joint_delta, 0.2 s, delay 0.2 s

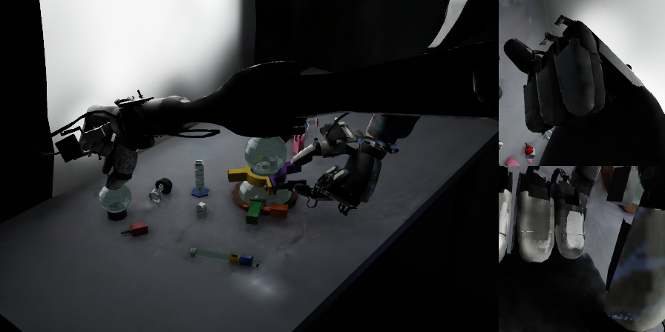R joints -33 -84 46 -33 -41 168, 355 88 100, 93 25 -27, 33 -27 90, 32, tips 44 102 68, 46 44 74, 27 74 5, 40 74 -9, 51 73 -27. L joints 28 -80 123 80 -22 0, 633 315 94, -7 -26 -96, 90 -42 4, 34, tips 35 -103 70, 35 -43 72, 12 -75 5, 24 -76 -10, 38 -77 -26. Camera -248 942 737, 56 -66 -51, -76 -65 0

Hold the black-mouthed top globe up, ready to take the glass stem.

R500500500500500500506t500499500i500501500r500500500 L521480520449496540501t500501500i500499500l500500500
